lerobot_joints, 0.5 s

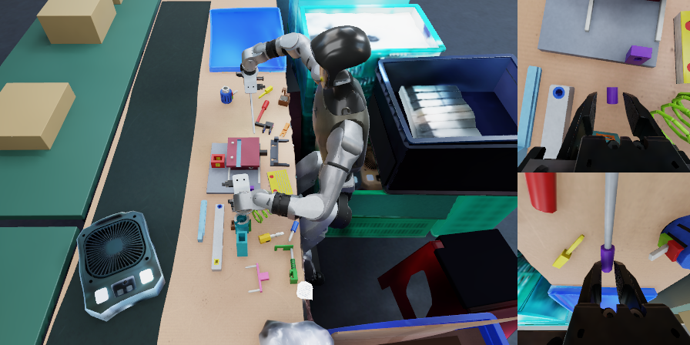R joints -62 -81 86 38 1 -12 55, 239 -416 43, 1 -26 -97, 100 3 1, 16. L joints -41 56 -37 8 -7 21 -68, 281 140 19, 6 -50 -87, -99 -10 -1, 37. Camera 260 737 948, -3 -61 -79, -100 5 0
{"right_j1.pos": -62.5, "right_j2.pos": -81.2, "right_j3.pos": 85.9, "right_j4.pos": 38.1, "right_j5.pos": 0.8, "right_j6.pos": -12.4, "right_j7.pos": 54.7, "right_grip.pos": 19, "left_j1.pos": -41.1, "left_j2.pos": 56.0, "left_j3.pos": -36.8, "left_j4.pos": 8.4, "left_j5.pos": -6.8, "left_j6.pos": 20.6, "left_j7.pos": -68.3, "left_grip.pos": 45}

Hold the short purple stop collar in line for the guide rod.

{"right_j1.pos": -62.5, "right_j2.pos": -81.2, "right_j3.pos": 85.9, "right_j4.pos": 38.1, "right_j5.pos": 0.8, "right_j6.pos": -12.4, "right_j7.pos": 54.7, "right_grip.pos": 0, "left_j1.pos": -40.5, "left_j2.pos": 56.0, "left_j3.pos": -37.0, "left_j4.pos": 7.4, "left_j5.pos": -6.9, "left_j6.pos": 21.2, "left_j7.pos": -67.6, "left_grip.pos": 0}
